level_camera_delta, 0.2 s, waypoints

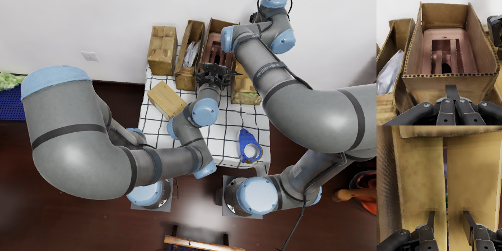R 277 825 592, 3 100 0, 99 -3 -14, 36. L 104 766 488, 18 55 82, 98 1 -21, 1. Camera 966, 0 95 32, 100 0 0

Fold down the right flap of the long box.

R501486502500500500498 L500500500500501499501
